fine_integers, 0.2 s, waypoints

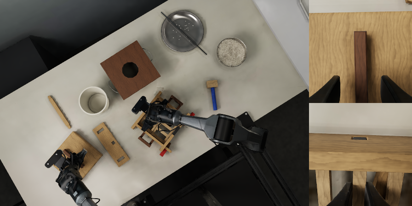R 303 11 37, 0 0 -100, 35 -94 0, 11. L 322 404 93, 32 9 -94, 31 -95 1, 39. Camera 247 52 1331, 8 -5 -100, -52 -86 0
30274,1071,3742,-30896,-5594,-7,1126,32158,40365,9268,-30178,-4762,-5182,3934

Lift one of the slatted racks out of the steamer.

30274,1071,3742,-30859,-5704,-21,380,32099,40296,9188,-30047,-4868,-5273,4006
